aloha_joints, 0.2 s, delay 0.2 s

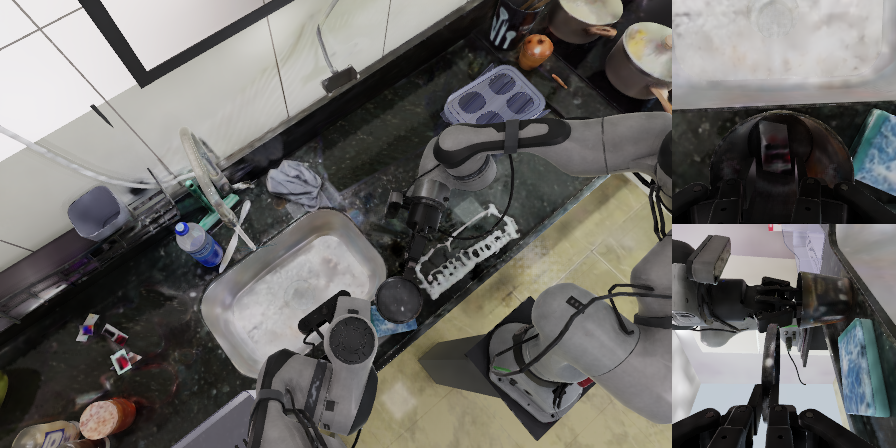R joints 99 -69 -122 -129 1 98 -39, 299 -196 124, -56 82 -3, 2 -3 -100, 10. L joints -28 3 -20 -156 5 159 -52, 261 12 60, 0 0 -100, -3 -100 0, 37. Camera 254 44 1027, 25 -19 -95, -61 -80 0
[-0.493, 0.057, -0.348, -2.731, 0.082, 2.779, -0.903, 0.41, 1.733, -1.210, -2.134, -2.243, 0.018, 1.706, -0.673, 0.11]

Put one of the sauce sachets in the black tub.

[-0.480, 0.096, -0.351, -2.705, 0.088, 2.787, -0.898, 0.41, 1.733, -1.210, -2.134, -2.243, 0.018, 1.706, -0.673, 0.00]
